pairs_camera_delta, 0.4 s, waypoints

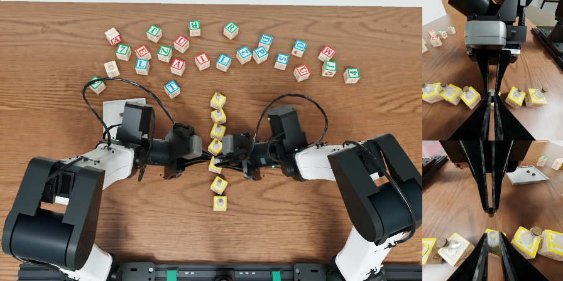R 21 50 866, -91 16 38, -2 -94 34, 17. L -13 39 831, 91 12 40, 4 93 -36, 7. Camera 877, 2 -34 -94

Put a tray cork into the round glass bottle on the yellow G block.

R: position x=+1 y=+0 z=+2 rotation rx=-0.3 ry=+0.5 rz=+0.4 grip=-4 | L: position x=+0 y=+0 z=+1 rotation rx=+0.2 ry=-0.3 rz=+0.5 grip=-4
